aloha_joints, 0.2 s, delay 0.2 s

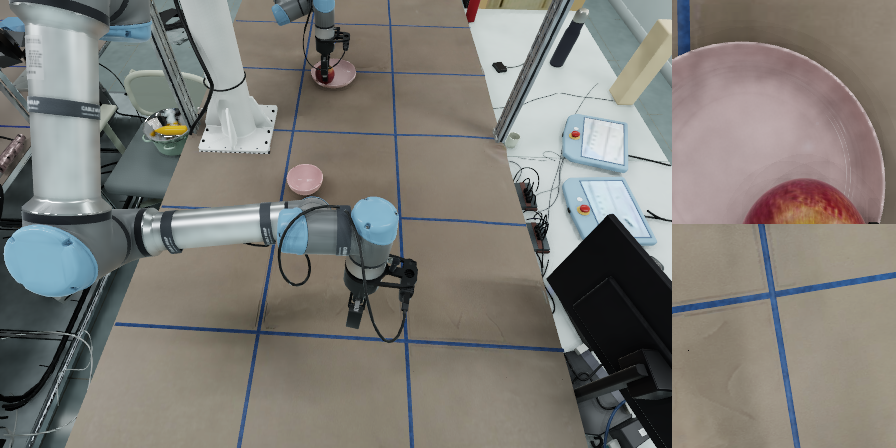R joints 86 -94 101 -97 130 12, 452 -799 210, -6 -8 -99, -16 -98 9, 87. L joints -25 -97 -112 -104 -107 -72, 311 301 42, 0 -1 -100, -1 -100 1, 87. Camera 426 -1123 1004, -3 56 -83, 100 5 0
[-0.441, -1.694, -1.963, -1.815, -1.876, -1.249, 0.99, 1.501, -1.647, 1.755, -1.687, 2.274, 0.217, 0.99]

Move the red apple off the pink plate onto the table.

[-0.444, -1.694, -1.981, -1.790, -1.876, -1.245, 0.77, 1.501, -1.647, 1.755, -1.687, 2.274, 0.217, 1.00]
